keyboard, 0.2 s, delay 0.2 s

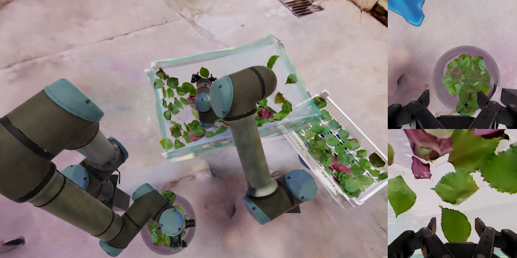R 74 918 812, 5 40 92, -99 -11 11, 73. L -53 991 34, 0 100 0, -100 0 -7, 85. Camera 1363, 1 89 45, 100 -2 0

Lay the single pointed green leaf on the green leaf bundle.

R> x13
